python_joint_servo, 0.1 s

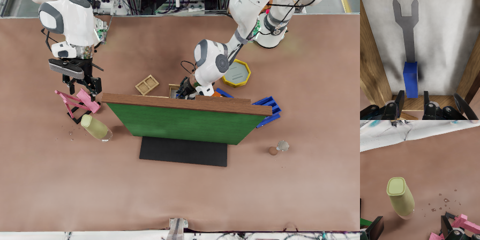R joints 9 -18 14 -147 -49 149 81, 495 -372 271, 55 -23 -81, -33 -94 5, 85. L joints -37 31 -17 -119 -60 166 -78, 380 4 45, -4 -50 -87, 99 -10 1, 31. Camera 870 30 1042, -34 -1 -94, 0 100 -2
right.servo_j([0.165, -0.306, 0.238, -2.571, -0.848, 2.603, 1.414])
right.gripper.move(0.085)
left.servo_j([-0.651, 0.548, -0.301, -2.081, -1.047, 2.900, -1.360])
left.gripper.move(0.031)

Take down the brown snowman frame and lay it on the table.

right.servo_j([0.175, -0.280, 0.297, -2.533, -0.904, 2.540, 1.444])
right.gripper.move(0.045)
left.servo_j([-0.651, 0.524, -0.294, -2.097, -1.041, 2.886, -1.369])
